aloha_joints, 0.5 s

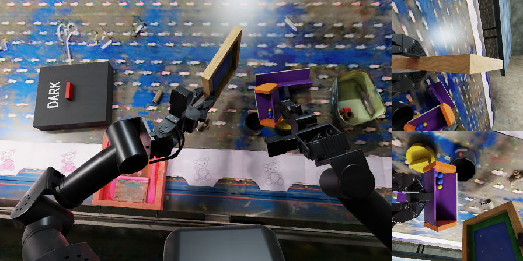R joints -7 -52 29 -127 47 26 49, 495 -199 151, 70 23 -68, 64 21 74, 14. L joints -33 45 -47 -122 67 37 33, 521 42 193, 75 -43 -50, -49 -87 0, 24. Camera 153 -3 1015, 28 9 -95, 4 -100 -8
[-0.570, 0.791, -0.816, -2.128, 1.174, 0.645, 0.581, 0.23, -0.130, -0.904, 0.500, -2.210, 0.820, 0.457, 0.847, 0.14]

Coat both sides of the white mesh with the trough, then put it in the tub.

[-0.570, 0.791, -0.816, -2.128, 1.174, 0.645, 0.581, 0.00, -0.192, -0.870, 0.610, -2.241, 1.014, 0.520, 0.960, 0.00]
